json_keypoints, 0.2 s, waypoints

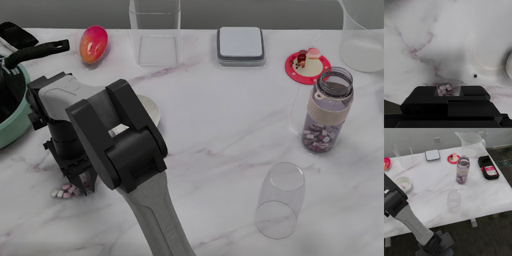R 323 126 12, -2 0 -100, 24 -97 -1, 12. Camera -285 103 941, 59 -19 -79, -31 -95 0
{"arm": {"points": [325.0, 125.8, 132.1, 318.8, 141.9, 12.2, 326.4, 110.5, 12.0]}}

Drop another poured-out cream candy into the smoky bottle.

{"arm": {"points": [322.8, 124.0, 151.0, 324.4, 136.0, 31.2, 329.1, 116.6, 31.0]}}
